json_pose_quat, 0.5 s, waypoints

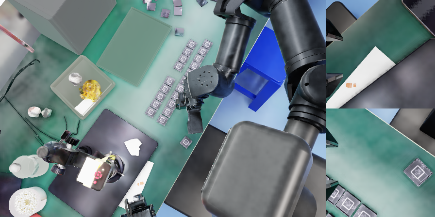R 230 -187 54, 0 0 -100, 83 55 0, 51. L 203 224 93, 0 0 -100, 73 -68 0, 52. Camera 225 26 1009, 9 -16 -98, -88 -47 0
{"right": {"position": [0.230, -0.187, 0.054], "rotation": [0.001, 0.474, 0.881, -0.001], "gripper": 0.051}, "left": {"position": [0.203, 0.224, 0.093], "rotation": [0.002, -0.917, -0.400, -0.001], "gripper": 0.052}}

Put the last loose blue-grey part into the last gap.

{"right": {"position": [0.175, -0.081, 0.047], "rotation": [-0.002, 0.177, 0.984, 0.001], "gripper": 0.052}, "left": {"rotation": [0.001, -0.917, -0.399, -0.001]}}
